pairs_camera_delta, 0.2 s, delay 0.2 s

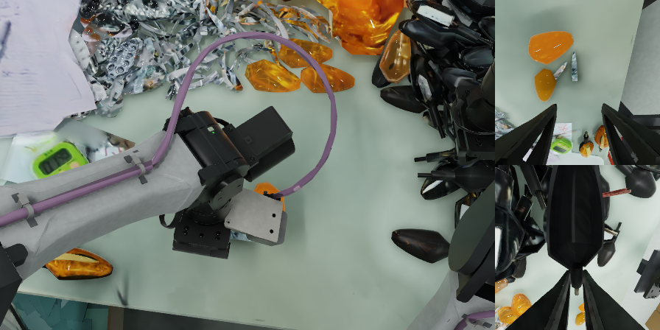R 308 -18 811, 0 49 87, -1 87 -49, 16. L -50 77 767, -3 36 93, -16 92 -36, 62. Camera 839, 9 -35 -93

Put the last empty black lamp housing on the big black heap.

R: position x=+14 y=+1 z=+19 rotation rx=-0.1 ry=+1.6 rz=-1.5 grip=-16 | L: position x=+18 y=-2 z=+5 rotation rx=+0.1 ry=-3.1 rz=-0.5
